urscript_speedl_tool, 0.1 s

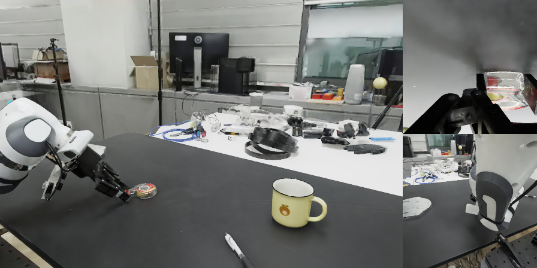R -212 381 695, 64 75 18, -28 0 96, 41. Camera 399, 0 29 96, 100 0 0

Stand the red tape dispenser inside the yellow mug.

speedl(in_tool([0.000, 0.000, 0.000, 0.00, 0.00, 0.00]), a=5)
rq_move(254)
